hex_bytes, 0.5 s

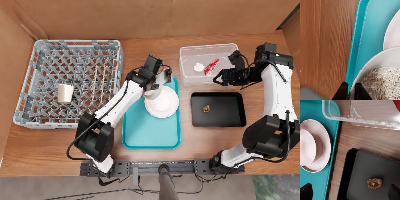R 294 702 329, -50 84 22, 87 46 20, 68. L -6 760 377, 16 84 51, 14 49 -86, 9. Camera 914, -3 95 32, 100 3 0

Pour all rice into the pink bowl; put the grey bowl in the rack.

8008008008008008004557FD8057FD802817805FFF
